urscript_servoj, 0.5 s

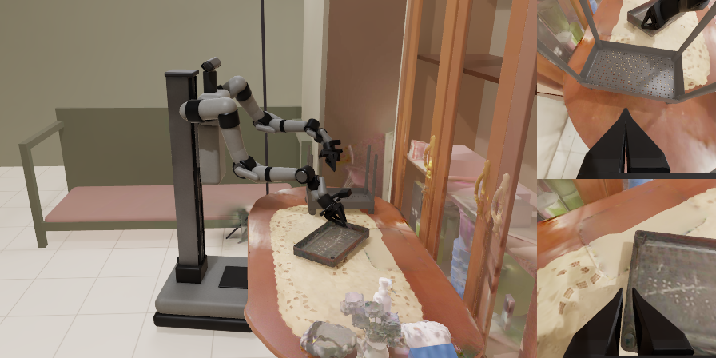R joints -5 -8 24 -96 -11 55 -4, 622 -350 40, 66 -26 -70, -37 -93 -1, 14. L joints -26 29 -28 -99 5 35 -56, 591 31 133, 21 -71 -67, -96 -29 0, 0. Torso joints 510. Base. Camera 503 -2061 842, -10 93 -34, 99 10 0
servoj([-0.0927, -0.1446, 0.4196, -1.6699, -0.1884, 0.9528, -0.0628]) # right
rq_move(215) # right
servoj([-0.4573, 0.5099, -0.4811, -1.7238, 0.0919, 0.6105, -0.9764]) # left
rq_move(255) # left
set_torso([0.510])
set_base([0.000, 0.000, 0.0000])

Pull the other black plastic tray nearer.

servoj([-0.0580, -0.0844, 0.3986, -1.6991, -0.1773, 0.9713, -0.1300]) # right
rq_move(255) # right
servoj([-0.4573, 0.5099, -0.4812, -1.7253, 0.0917, 0.6105, -0.9766]) # left
set_base([0.000, 0.000, -0.0006])
